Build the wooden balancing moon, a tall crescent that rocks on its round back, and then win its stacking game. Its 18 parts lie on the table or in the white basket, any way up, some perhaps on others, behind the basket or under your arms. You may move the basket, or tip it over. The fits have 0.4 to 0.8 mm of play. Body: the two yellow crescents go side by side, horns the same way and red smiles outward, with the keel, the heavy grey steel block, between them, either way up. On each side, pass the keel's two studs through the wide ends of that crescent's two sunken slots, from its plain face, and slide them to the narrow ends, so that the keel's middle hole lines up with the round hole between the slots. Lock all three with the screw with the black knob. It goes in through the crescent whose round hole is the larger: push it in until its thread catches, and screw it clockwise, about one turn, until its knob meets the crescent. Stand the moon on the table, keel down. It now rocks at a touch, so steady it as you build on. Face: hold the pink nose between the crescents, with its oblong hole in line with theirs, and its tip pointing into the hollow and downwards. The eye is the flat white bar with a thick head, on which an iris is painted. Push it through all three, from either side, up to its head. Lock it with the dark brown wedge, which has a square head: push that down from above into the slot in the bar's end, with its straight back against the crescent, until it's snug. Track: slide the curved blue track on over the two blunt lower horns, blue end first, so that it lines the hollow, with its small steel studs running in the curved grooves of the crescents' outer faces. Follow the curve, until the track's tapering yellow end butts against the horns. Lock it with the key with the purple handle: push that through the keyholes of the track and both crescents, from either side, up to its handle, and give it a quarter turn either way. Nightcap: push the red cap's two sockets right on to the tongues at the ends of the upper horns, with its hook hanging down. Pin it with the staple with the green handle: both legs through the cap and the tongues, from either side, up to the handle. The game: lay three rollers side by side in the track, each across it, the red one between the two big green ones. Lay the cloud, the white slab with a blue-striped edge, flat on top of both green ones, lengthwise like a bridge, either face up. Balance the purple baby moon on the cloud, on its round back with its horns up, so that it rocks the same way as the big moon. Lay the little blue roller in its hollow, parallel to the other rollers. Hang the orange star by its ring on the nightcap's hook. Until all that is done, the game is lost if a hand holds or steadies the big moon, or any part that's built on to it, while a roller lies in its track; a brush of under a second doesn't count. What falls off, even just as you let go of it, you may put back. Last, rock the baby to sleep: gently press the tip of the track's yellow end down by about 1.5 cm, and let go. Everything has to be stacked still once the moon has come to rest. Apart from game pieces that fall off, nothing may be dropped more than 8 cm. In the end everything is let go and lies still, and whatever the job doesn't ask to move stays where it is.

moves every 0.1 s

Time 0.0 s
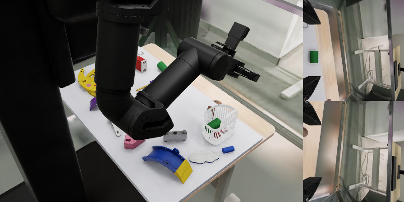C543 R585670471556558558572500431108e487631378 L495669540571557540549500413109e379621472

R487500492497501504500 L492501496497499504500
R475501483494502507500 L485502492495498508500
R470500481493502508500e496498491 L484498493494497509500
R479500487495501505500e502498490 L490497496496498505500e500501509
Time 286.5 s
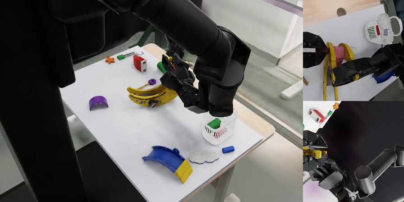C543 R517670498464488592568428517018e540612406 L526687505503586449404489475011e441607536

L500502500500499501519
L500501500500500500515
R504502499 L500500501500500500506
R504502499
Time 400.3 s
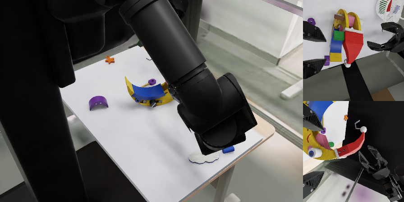C543 R533679475482518597593470523091e531610361 L512664514464567435427436474042e462576542

R506503478491512506500 L495515499508486503507
R503503471489514507505 L492516497508484504512
R501502472489514508505 L492515496508485503508
R501501473489513508506 L492515497509484503512
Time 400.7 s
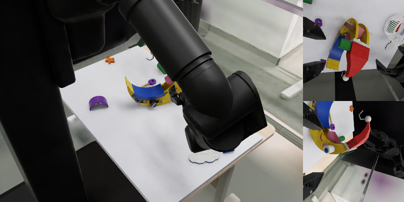C543 R536681465500532595598481506095e532600349 L509671514476575438440439449054e456575546

R501503472489513508500 L493515497508484503509
R500502472489513508505 L493515496508485503512
R500503472489513508500 L492516495508484503509
R501502473489513507505 L492516494508484503512
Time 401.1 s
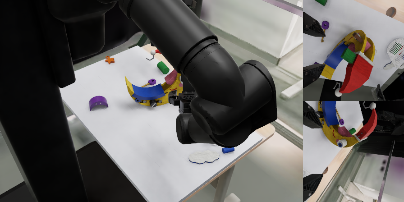C543 R539682454515547587599491487100e534589343 L507678514488582445457445428067e451577549

R501502473489513507500 L492517495508484503509
R501502474489514508505 L492516494507484503513e484521500
R502502473489514508500 L492516495507484503509e483524499
R502502474489513507500 L493517493507484503512
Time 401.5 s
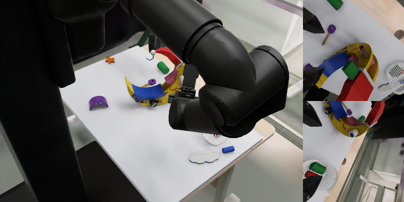C543 R541683442527563573594498467105e536580340 L504685514497589455479455413080e444584549

R503502474489513507500 L493517493507484503509
R503501475490514507500 L492517495507483503513
R504501475490514507500 L491518496508483503509
R504501475489513507500 L491518496508483503512
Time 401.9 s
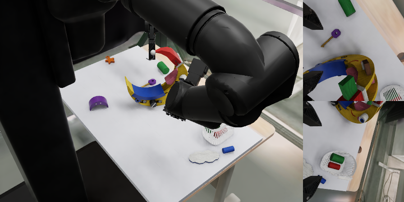C543 R543684431533577555585500448106e538574339 L501692514503594467503467406094e438592547

R506500475489513507500 L492518495507483503509
R504498488495508503500 L491518495507484503513
R502498499 L491518495508484503509
L490518495508484503506
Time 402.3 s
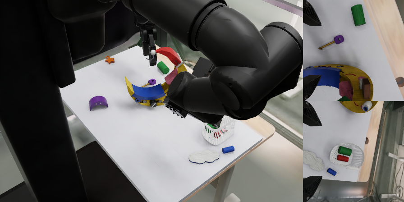C543 R544684426535582546580500440106e539571339 L499700514506598481528481406106e431598546

L490518494507484503500
L493511494504491502500
L494509493503492502500
L495510497505489502500
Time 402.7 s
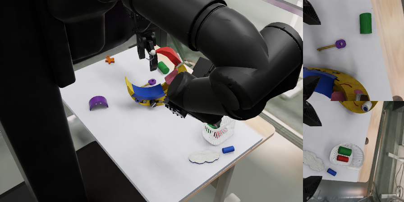C543 R544684426535582546580500440106e539571339 L497704514505599491544490411108e427602543

L493512494504490502500
L495507495502495501500
L497505495501496501500
L498505497503494501500
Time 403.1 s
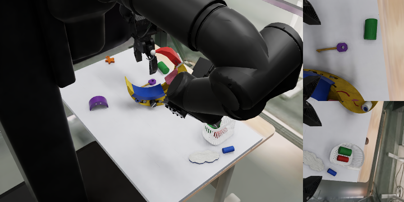C543 R544684426535582546580500440106e539571339 L495708514504600497553495415108e425604542

L497506495503494501500
L497507493502494501500
L498507495502494501500
L499504494501497501500
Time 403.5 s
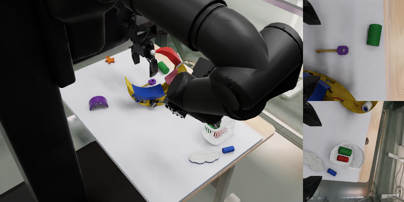C543 R544684426535582546580500440106e539571339 L494710514502600501560500420108e424607540

L500501495
L501500496
L500500497
L500500497
L500500497
L500500497
L501500497
L501500497
L501500498
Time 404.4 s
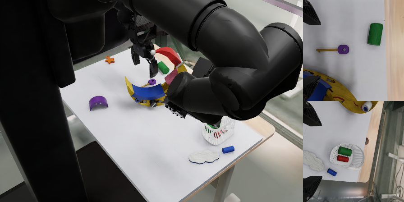C543 R544684426535582546580500440106e539571339 L494710513502600501560500420108e424607539

hold
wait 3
L500504499500500500475
L499507499500499500475
L498509500500499500460
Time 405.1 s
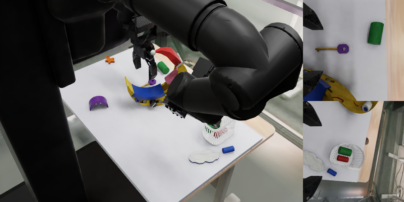C543 R544684426535582546580500440106e539571339 L494711513502600501561499421092e425608539

L497510501500500500466
L498510501501500500460
L498510501501500501466
L498511499500500501469
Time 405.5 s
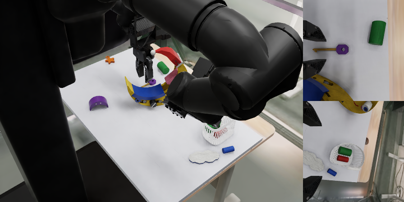C543 R544684426535582546580500440106e539571339 L494715513502600501561500421044e425609538

L498511501500500500481
L497512501500500500491
L498512501
L499509500
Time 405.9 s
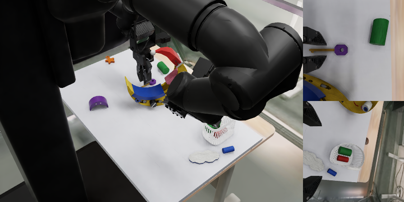C543 R544684426535582546580500440106e539571339 L493720513502600501561499421026e426610537

L499508500
L499508500
L499508500
L499508501
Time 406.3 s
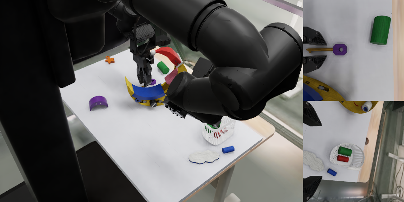C543 R544684426535582546580500440106e539571339 L493723513502600501561499421026e427611536

L499508501
L498505500
L499502500
hold
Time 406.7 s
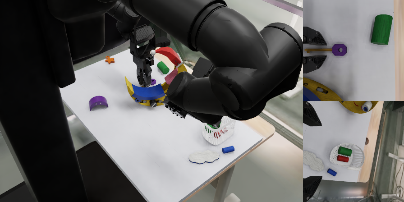C543 R544684426535582546580500440106e539571339 L493724513502600501561500421026e428612535

hold
L500501500500500500474
L500501500500500500474
L499500501500500500483
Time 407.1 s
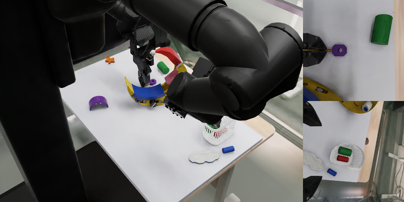C543 R544684426535582546580500440106e539571339 L493724513502600501561499421007e428612535

L499500501500500500494
L499500501501500500494
L499500501501500500494
hold
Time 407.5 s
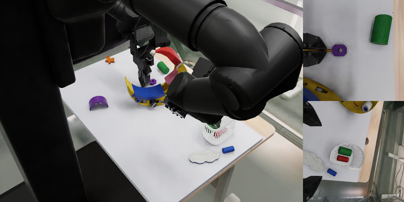C543 R544684426535582546580500440106e539571339 L493724513502600502561500421007e427611535

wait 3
L499485500500501500494
L499471499
L502463495499505497494
L502463492500509494494
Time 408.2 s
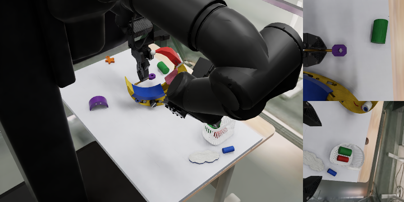C543 R544684426535582546580500440106e539571339 L492714511504600501557499418007e423608539

L500465491500510494494
L499465490500510494494
L500464490500511494494e483491507
L499464489500511494494e484491506
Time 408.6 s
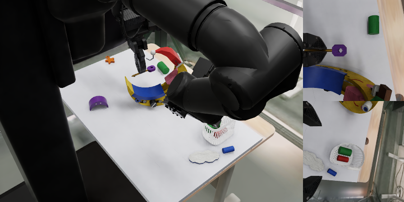C543 R544684426535582546580500440106e539571339 L491701508511599501545496411007e417604542

L500478493500506496494
L499478493500507496494
L499470492500510495494
L499464490500511494494
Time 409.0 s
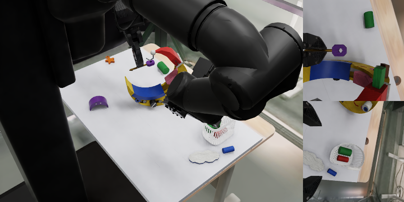C543 R544684426535582546580500440106e539571339 L489689503518598498532493405007e412599545

L501477494500506496494
L500477494500506496494
L499470491500510495494
L499464489500511494494
